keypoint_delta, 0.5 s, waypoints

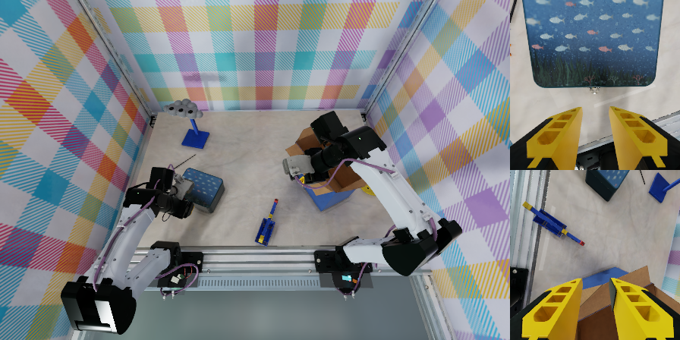R 137 601 339, -41 90 16, -20 -25 95, 36. L -278 754 288, 11 95 28, 93 0 -36, 36. Camera 850, -1 86 51, 100 2 0

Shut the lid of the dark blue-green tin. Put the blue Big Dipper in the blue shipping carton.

R444558489558513473510520463 L500500500504500498496500502
